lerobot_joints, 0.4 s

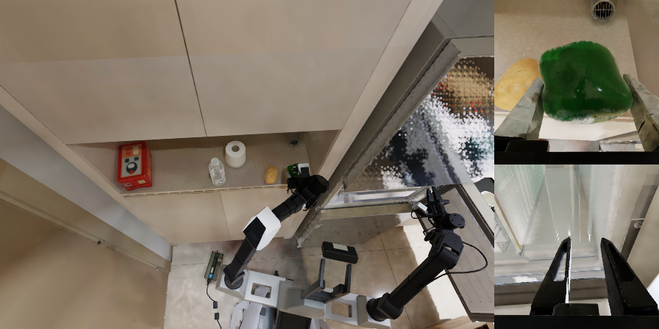R joints -31 126 -63 -76 40 -82, 518 -510 263, 98 16 7, -6 -5 100, 28. L joints -43 107 -108 33 56 -30, 423 136 377, 87 27 -42, 29 -96 0, 73. Camera -123 249 1311, 50 10 -86, 19 -98 0
{"right_j1.pos": -31.2, "right_j2.pos": 126.2, "right_j3.pos": -62.5, "right_j4.pos": -76.1, "right_j5.pos": 39.8, "right_j6.pos": -81.5, "right_grip.pos": 28, "left_j1.pos": -43.4, "left_j2.pos": 107.2, "left_j3.pos": -107.9, "left_j4.pos": 32.5, "left_j5.pos": 56.0, "left_j6.pos": -30.4, "left_grip.pos": 72}

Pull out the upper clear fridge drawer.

{"right_j1.pos": -29.9, "right_j2.pos": 129.0, "right_j3.pos": -67.0, "right_j4.pos": -75.7, "right_j5.pos": 40.3, "right_j6.pos": -82.4, "right_grip.pos": 28, "left_j1.pos": -43.3, "left_j2.pos": 107.3, "left_j3.pos": -107.4, "left_j4.pos": 32.0, "left_j5.pos": 56.0, "left_j6.pos": -30.3, "left_grip.pos": 32}
